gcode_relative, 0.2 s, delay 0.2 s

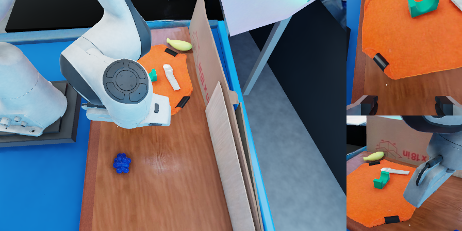R 276 -90 73, -13 25 -96, 98 -8 -16, 62. Camera 367 -372 631, 4 46 -89, 100 -7 1

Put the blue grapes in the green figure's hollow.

G91 G1 X-7.6 Y-24.6 Z-1.0 A-3.1 B-2.0 C-1.2 S64.3
